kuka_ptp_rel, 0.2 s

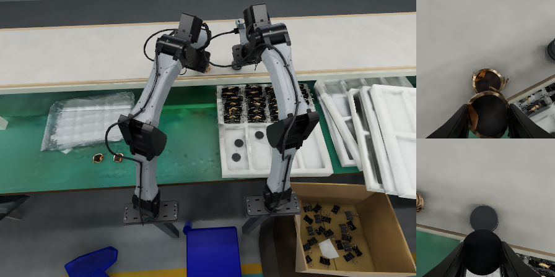R joints 12 111 135 -77 0 0, 449 -132 332, 57 13 -81, 22 -98 0, 34. L joints -25 115 134 -68 0 0, 454 16 321, 59 -27 -76, -42 -91 0, 40. Camera -190 24 918, 48 -3 -88, -6 -100 0

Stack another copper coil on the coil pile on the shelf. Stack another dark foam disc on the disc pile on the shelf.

R: PTP_REL {A1 0.00, A2 1.34, A3 -0.17, A4 1.55, A5 0.00, A6 0.01}
R: GRIP(29.5)
L: PTP_REL {A1 0.09, A2 1.54, A3 0.08, A4 1.50, A5 0.06, A6 0.08}
L: GRIP(35.1)
